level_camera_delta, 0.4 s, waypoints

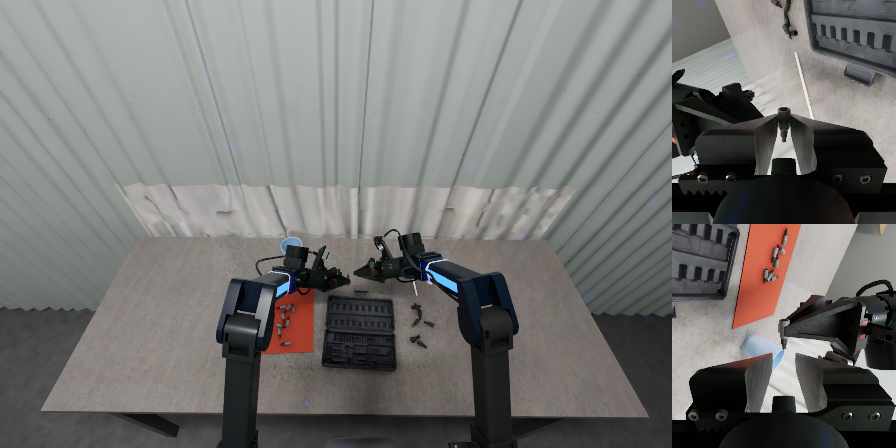R 71 816 525, -87 47 14, -49 -81 -32, 22. L 33 836 509, 86 47 20, -51 82 27, 11. Camera 1016, 0 74 67, 100 0 0

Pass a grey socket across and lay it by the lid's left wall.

R474515502496500500501 L500501499500500500489
